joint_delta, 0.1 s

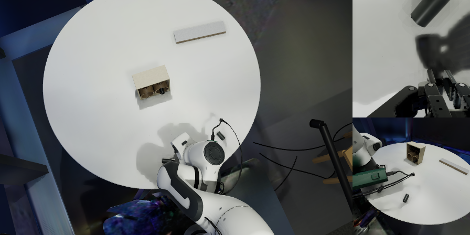R joints 23 -22 -41 -172 18 158 -92, 332 -26 17, 17 31 -93, -87 48 0, 18. Camera 203 19 1212, 23 -10 -97, -38 -92 0

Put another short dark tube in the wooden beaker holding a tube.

R469485530510481479538482
